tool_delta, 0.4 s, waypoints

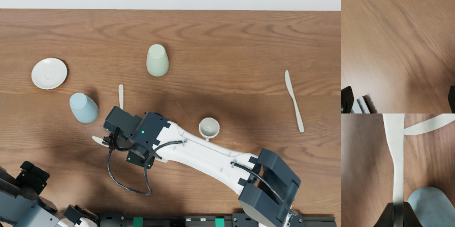R -68 795 169, -16 99 5, 29 0 96, 11. L -375 738 73, -58 73 37, 53 -1 85, 90. Camera 899, 1 94 34, 100 -1 0

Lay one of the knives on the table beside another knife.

R533469546506501475489 L500500500500500500501
